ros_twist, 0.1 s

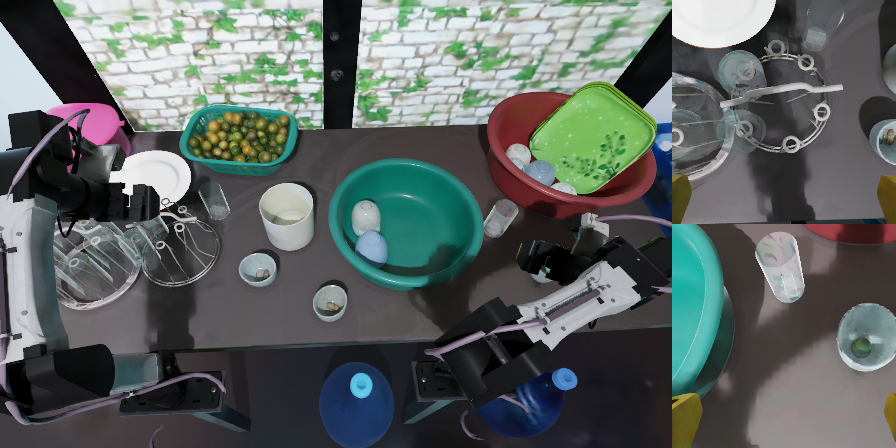R 181 -470 201, 69 -2 -73, -22 -96 -18, 94. L 267 344 304, 46 -2 -89, -2 -100 2, 94. Camera -147 -27 854, 55 -3 -84, -4 -100 0

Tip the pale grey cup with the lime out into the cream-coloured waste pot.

right_twist: {linear: {x: -0.060, y: -0.089, z: -0.092}, angular: {x: 0.02, y: -0.25, z: -0.09}}
right_gripper: {position: 0.094}
left_twist: {linear: {x: 0.000, y: 0.000, z: 0.000}, angular: {x: 0.00, y: 0.00, z: 0.00}}
left_gripper: {position: 0.094}
